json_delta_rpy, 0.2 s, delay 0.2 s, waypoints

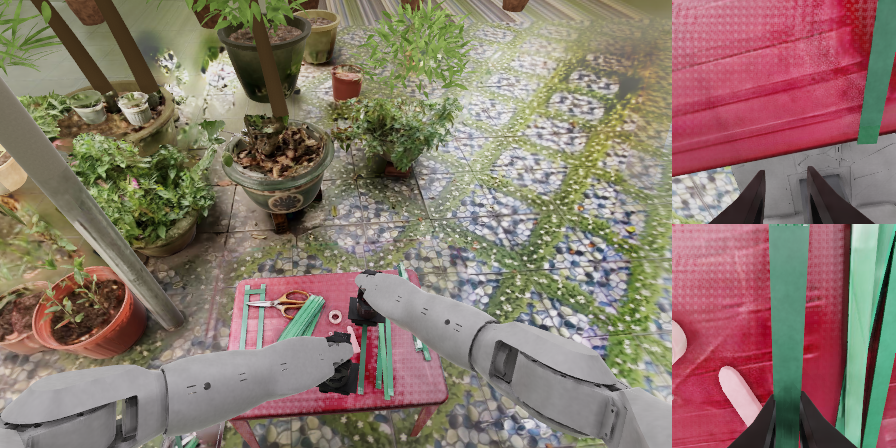R 581 -32 46, 1 0 -100, -13 -99 0, 14. L 399 53 83, 0 -2 -100, -16 -99 2, 25. Base. Camera 160 58 979, 66 0 -76, 0 -100 0

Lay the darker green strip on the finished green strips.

{"right": {"position": {"x": 1.5, "y": -49.4, "z": -7.1}, "rotation": {"roll": 0.8, "pitch": 0.3, "yaw": -1.0}, "grip": 0.00}, "left": {"position": {"x": -0.9, "y": 34.9, "z": 7.6}, "rotation": {"roll": 0.0, "pitch": 0.6, "yaw": -0.6}, "grip": 0.30}}
